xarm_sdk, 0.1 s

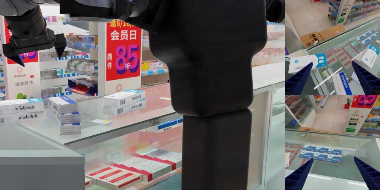R 345 -411 210, 77 32 -55, 39 -92 1, 103. L 248 409 193, 71 -37 -60, -33 -93 17, 103. Camera -759 676 297, 83 -51 -21, -53 -85 0
right.set_servo_cartesian([345.4, -410.9, 209.9, 178.7, -56.5, 24.0])
right.set_gripper_position(849)
left.set_servo_cartesian([248.2, 408.8, 192.8, 163.9, -51.3, -7.2])
left.set_gripper_position(850)

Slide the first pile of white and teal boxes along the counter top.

right.set_gripper_position(850)
left.set_servo_cartesian([254.3, 416.4, 185.6, 148.0, -39.7, 9.9])
